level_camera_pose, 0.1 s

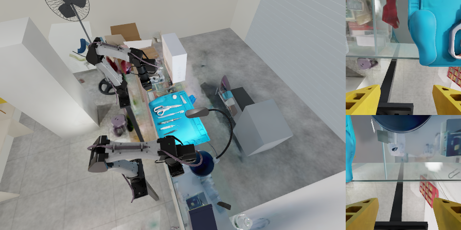R 12 785 215, 13 99 4, 29 0 -96, 59. L -179 790 765, 12 99 3, 33 -2 -94, 58. Camera 930, 0 84 55, 100 0 0
R503696304513599504529500404059 L455698441512599503533498406058

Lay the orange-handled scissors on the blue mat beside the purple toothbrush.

R503696304513599504529500404060 L454697442512599503529500404059
